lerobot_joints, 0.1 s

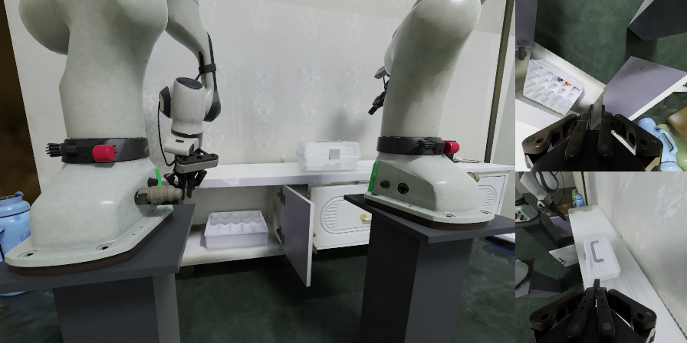R joints -122 29 83 -120 7 110 -112, 427 -552 588, 19 59 -79, 95 -31 0, 0. L joints -34 19 19 -157 139 169 -10, 289 232 293, 28 14 -95, -55 83 -4, 20. Camera -405 121 498, 96 -19 -19, -19 -98 0
{"right_j1.pos": -122.0, "right_j2.pos": 29.0, "right_j3.pos": 83.0, "right_j4.pos": -120.1, "right_j5.pos": 7.0, "right_j6.pos": 110.5, "right_j7.pos": -111.9, "right_grip.pos": 0, "left_j1.pos": -34.2, "left_j2.pos": 18.6, "left_j3.pos": 18.7, "left_j4.pos": -156.8, "left_j5.pos": 138.8, "left_j6.pos": 168.8, "left_j7.pos": -9.6, "left_grip.pos": 23}

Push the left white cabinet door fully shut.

{"right_j1.pos": -122.0, "right_j2.pos": 29.0, "right_j3.pos": 83.0, "right_j4.pos": -120.1, "right_j5.pos": 7.0, "right_j6.pos": 110.5, "right_j7.pos": -111.9, "right_grip.pos": 0, "left_j1.pos": -20.9, "left_j2.pos": 8.2, "left_j3.pos": 28.4, "left_j4.pos": -159.4, "left_j5.pos": 149.2, "left_j6.pos": 179.8, "left_j7.pos": -7.9, "left_grip.pos": 23}
